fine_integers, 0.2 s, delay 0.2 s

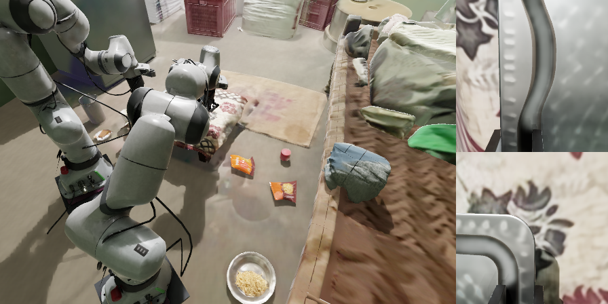R 581 228 205, -6 13 -99, 33 -93 -14, 23. L 365 478 203, 5 -15 -99, 32 -93 16, 24. Camera 73 -608 1008, 41 52 -75, 79 -62 0
58106,22757,20541,-29625,-5060,610,2312,36549,47752,20287,29387,4965,428,2371

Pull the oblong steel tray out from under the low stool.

58038,22753,20310,-29567,-5057,680,221,36274,47436,20217,29350,5084,432,234
